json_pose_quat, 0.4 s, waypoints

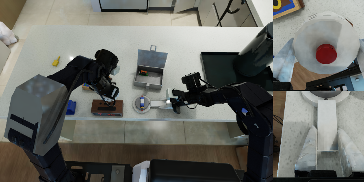R 332 -31 16, -2 82 -58, 100 3 0, 26. L 339 202 112, 16 -7 -99, -39 -92 0, 74. Camera 72 74 691, 43 2 -90, 4 -100 0
{"right": {"position": [0.332, -0.031, 0.016], "rotation": [0.329, -0.617, -0.639, -0.321], "gripper": 0.026}, "left": {"position": [0.339, 0.202, 0.112], "rotation": [0.020, 0.976, -0.198, 0.084], "gripper": 0.074}}

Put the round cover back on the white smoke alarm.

{"right": {"position": [0.332, -0.032, 0.016], "gripper": 0.000}, "left": {"position": [0.328, 0.083, 0.087], "rotation": [0.010, 0.992, -0.095, 0.087], "gripper": 0.033}}
